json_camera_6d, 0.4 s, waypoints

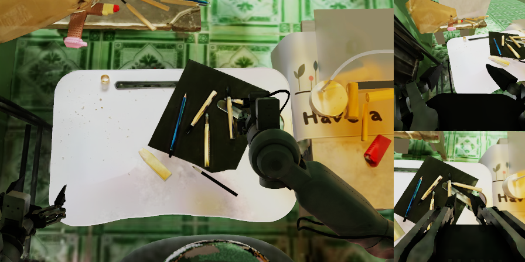R 132 -47 1183, -4 -31 95, 100 -6 2, 30. L -332 108 1069, 18 -61 77, 98 21 -5, 92. Camera 1220, 0 -25 -97
{"right": {"position": [0.132, -0.047, 1.183], "rotation": [-0.048, -0.950, -0.310, 0.998, -0.056, 0.019], "gripper": 0.030}, "left": {"position": [-0.332, 0.108, 1.069], "rotation": [0.132, -0.760, -0.637, 0.975, 0.214, -0.053], "gripper": 0.092}}

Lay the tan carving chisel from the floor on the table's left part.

{"right": {"position": [0.086, -0.052, 1.203], "rotation": [-0.022, -0.980, -0.200, 1.000, -0.024, 0.009], "gripper": 0.029}, "left": {"position": [-0.332, 0.108, 1.069], "rotation": [0.132, -0.760, -0.637, 0.975, 0.214, -0.053], "gripper": 0.092}}
